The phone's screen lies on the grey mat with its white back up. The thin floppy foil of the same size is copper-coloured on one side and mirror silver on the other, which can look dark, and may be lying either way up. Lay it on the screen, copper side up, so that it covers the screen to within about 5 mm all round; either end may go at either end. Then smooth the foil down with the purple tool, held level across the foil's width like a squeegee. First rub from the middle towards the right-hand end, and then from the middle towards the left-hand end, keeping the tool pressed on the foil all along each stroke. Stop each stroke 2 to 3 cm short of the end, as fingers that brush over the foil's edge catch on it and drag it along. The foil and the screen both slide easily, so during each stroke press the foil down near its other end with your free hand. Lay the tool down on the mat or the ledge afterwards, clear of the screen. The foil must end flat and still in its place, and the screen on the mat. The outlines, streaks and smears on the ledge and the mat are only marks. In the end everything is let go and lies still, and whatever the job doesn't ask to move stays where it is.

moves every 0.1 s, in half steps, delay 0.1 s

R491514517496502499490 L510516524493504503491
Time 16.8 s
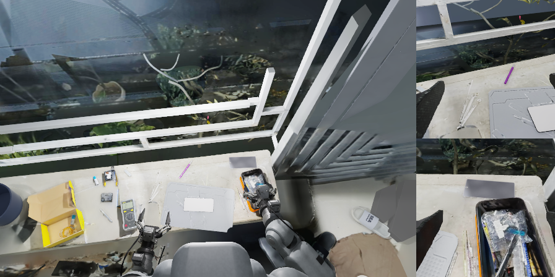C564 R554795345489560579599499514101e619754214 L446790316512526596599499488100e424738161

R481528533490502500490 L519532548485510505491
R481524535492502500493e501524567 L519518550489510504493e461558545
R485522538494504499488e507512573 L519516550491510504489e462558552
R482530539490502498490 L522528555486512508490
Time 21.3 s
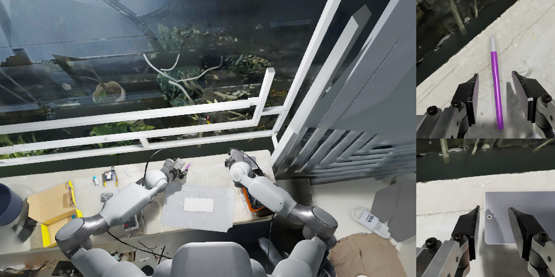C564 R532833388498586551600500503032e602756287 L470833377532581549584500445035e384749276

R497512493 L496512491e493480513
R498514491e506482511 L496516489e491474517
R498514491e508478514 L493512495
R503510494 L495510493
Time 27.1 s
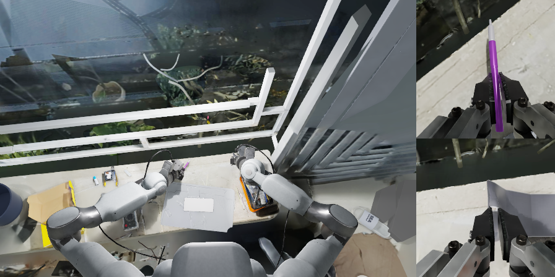C564 R534818385487585550599514503008e614743287 L469830374530581550586500449007e380734283

R472440485502500513492e518470499 L496474477500490502494
R467448483502500513492 L500486488
R456454475499502514492 L503498493e499484508
R450452474501502515492 Le500480512
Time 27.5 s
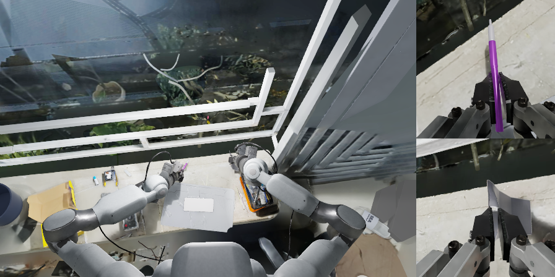C564 R528807382478584550597524502008e617739286 L468826371526582551589500454007e378733281

R449460466501502516492
R449470456499502516492
R454476455499500514492
R454482451499500514492
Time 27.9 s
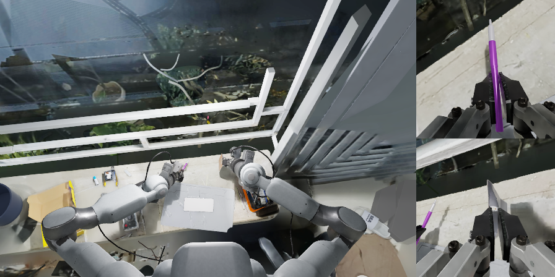C564 R517799375470580551594535501008e617739284 L468825371526582552589501454007e378731283

R458492443499502514492 Le500482510
R457496439499500514492 Le500480512
R459498437499500514492
R459500437501500515492e504526468
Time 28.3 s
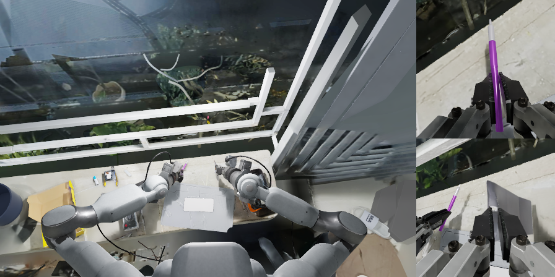C564 R508797364462577552589545499008e618742281 L468826371526582552589501454007e378729284

R458502433499500514492e502528468
R474502456498500510492
R475498461500500510492
R469498451502502513492 Le500484510
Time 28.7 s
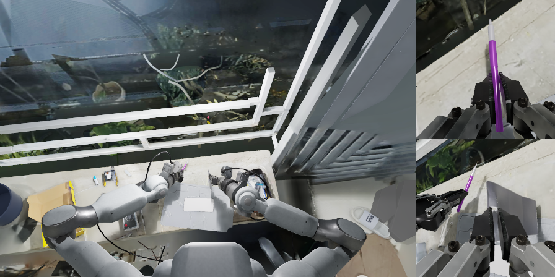C564 R501797353455573552585553499008e619746276 L468826371526582551589501454007e379728284

R458502433499500514492 Le502482511
R474502456499500508492
R469502459498500510492
R458500455499502514492
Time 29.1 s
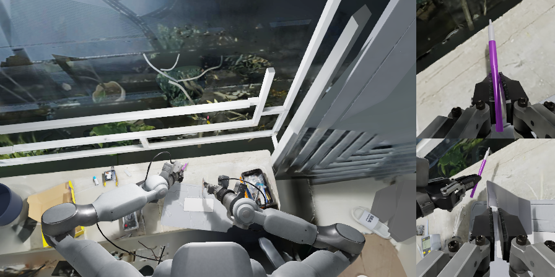C564 R495797344450569553580559498008e619749272 L468826371526582552589501454007e379727285

R452504442497500514492
R446504453499500516492
R436502461501500518492e471546482
R434506461499498516492e465552481 Le500486508
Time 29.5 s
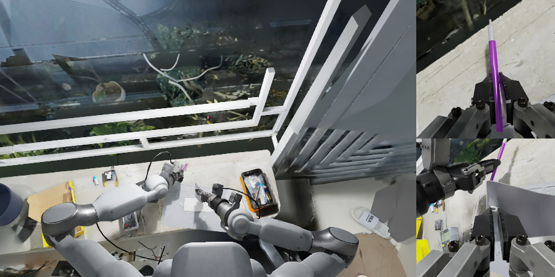C564 R487796337445563554574567498008e616754270 L468826371526582551589501454007e379727285

R460508476498500510492 Le500486508
R459510490499502514492
R442514495500502520492
R439522488498500520492
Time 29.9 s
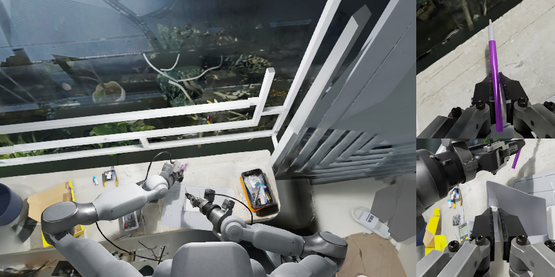C564 R473797332436555554564577498008e610763267 L468825371526582552589501454007e379725286

R440524497498500520492
R436524502500502522492
R442526503500502520492
R469538500499500518492
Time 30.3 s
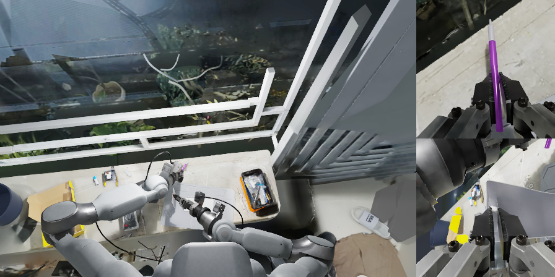C564 R460799331428543555550587499008e603770264 L468826371526582551589501454007e379725286

R493544503499502518492e495518460
R535544500497502514492e524498450
R564532498498502512492 Le501488506
R553518502 Le501488506
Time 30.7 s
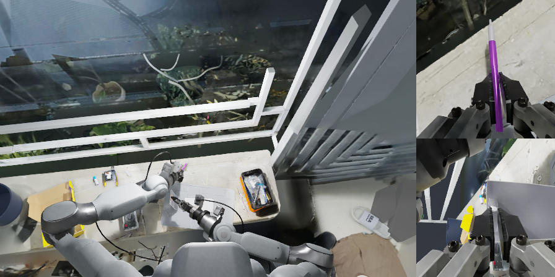C564 R458804330423533554539592499008e602773258 L468826371526582552589501454007e379725286

R549514499499500504492
R560506497500498510492
R555512500499502506492
R547528499499502506492
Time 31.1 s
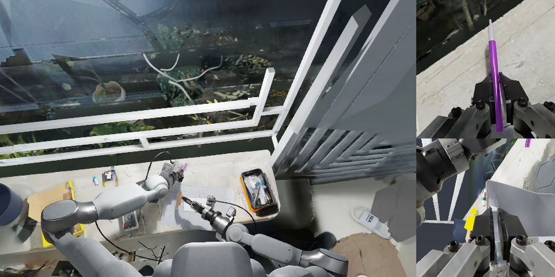C564 R471806330421528555532595499008e612766252 L468825371526582552589501454007e379724287

R551538498500500512492
R561556501499500508492
R561556501
R563550500500502502492e515488474
